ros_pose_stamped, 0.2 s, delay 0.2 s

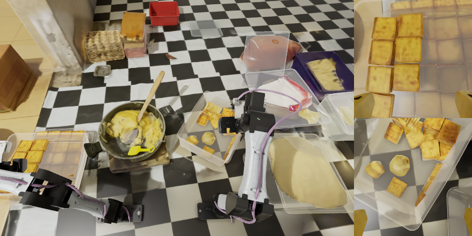R 282 -280 305, 47 -1 -88, 0 -100 2, 94. L 164 617 253, 57 14 -81, 4 -99 -14, 75. Camera -108 -17 967, 55 -3 -83, -3 -100 1
right_pose: {position: {x: 0.2819, y: -0.2801, z: 0.3053}, orientation: {x: 0.970, y: 0.001, z: 0.241, w: 0.008}}
right_gripper: {position: 0.0944}
left_pose: {position: {x: 0.1642, y: 0.6167, z: 0.2532}, orientation: {x: -0.952, y: 0.000, z: -0.298, w: 0.071}}
left_gripper: {position: 0.0755}

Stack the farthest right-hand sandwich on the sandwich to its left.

left_pose: {position: {x: 0.1567, y: 0.6416, z: 0.2511}, orientation: {x: -0.944, y: 0.022, z: -0.324, w: 0.058}}
left_gripper: {position: 0.0743}
